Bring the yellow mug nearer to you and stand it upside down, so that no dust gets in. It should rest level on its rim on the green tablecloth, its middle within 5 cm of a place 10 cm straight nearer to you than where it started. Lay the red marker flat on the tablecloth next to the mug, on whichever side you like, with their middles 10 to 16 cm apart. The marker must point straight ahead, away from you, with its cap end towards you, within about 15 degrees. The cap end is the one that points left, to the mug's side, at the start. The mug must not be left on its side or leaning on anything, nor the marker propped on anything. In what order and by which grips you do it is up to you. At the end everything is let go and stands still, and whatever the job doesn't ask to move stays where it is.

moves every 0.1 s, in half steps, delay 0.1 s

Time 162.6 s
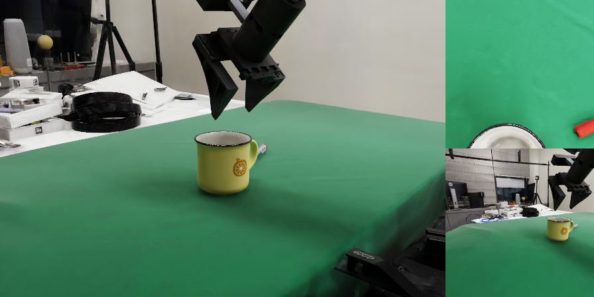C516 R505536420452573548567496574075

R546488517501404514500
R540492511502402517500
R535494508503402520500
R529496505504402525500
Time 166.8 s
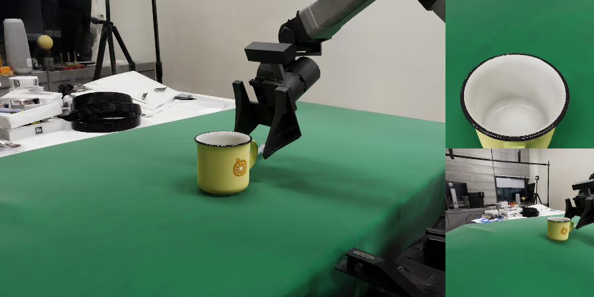C516 R508554424434549443433496574075

R505506482494500494500
R503504486
R503500490
R503498495
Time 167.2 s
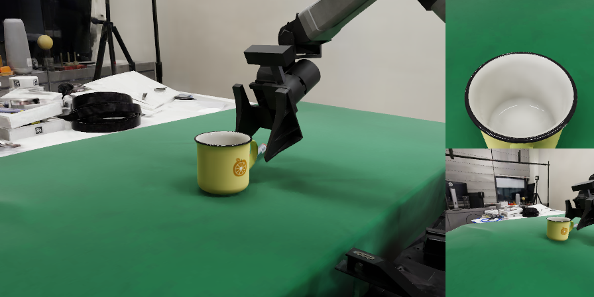C516 R508556423435549442433499574075

hold
R499494502
R499494502
R499494502
R499494502
R499494502
R499496502
R499494502
R499494502
R499496502
R499496502
R499496502
R499496502
R499496502
R499496502
R499496502
R499496502502500501460
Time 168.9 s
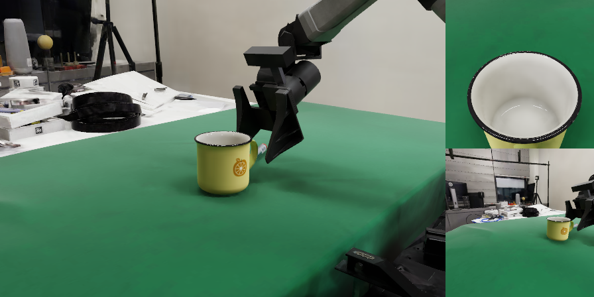C516 R509556422436549442433500574075

R499498502502500501460
R500498500502500501460
R500500500500500500462
R500502500500500500484
